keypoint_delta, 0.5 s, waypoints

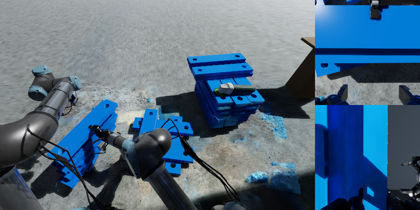R -464 830 570, -89 2 46, -1 -100 1, 35. L -606 730 650, 0 100 0, -45 0 -89, 87. Camera 1117, -2 73 68, 100 2 0

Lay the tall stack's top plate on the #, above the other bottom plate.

R499480501499461500501530498 L497490500498500497502500505
